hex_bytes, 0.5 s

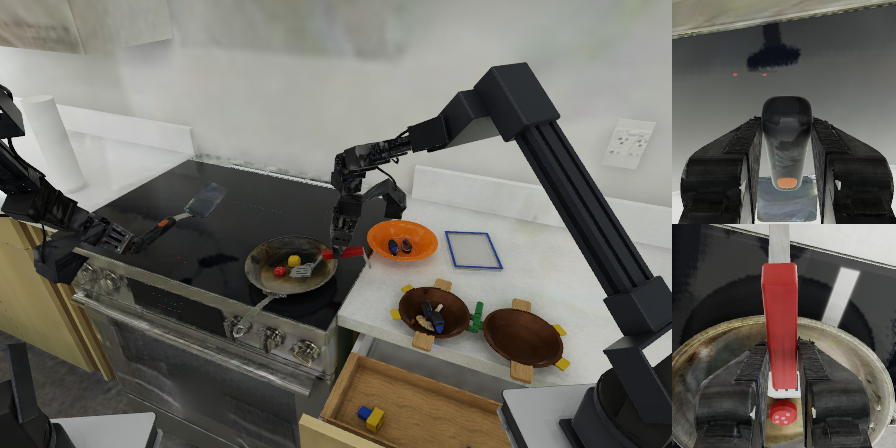R 4 509 676, -7 100 1, -14 0 -99, 16. L -430 507 701, 23 80 56, -87 -9 48, 28. Camera 596, 0 54 84, 100 0 0

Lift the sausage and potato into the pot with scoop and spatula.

800800800800800800FFF6D577371E901693C43FFF
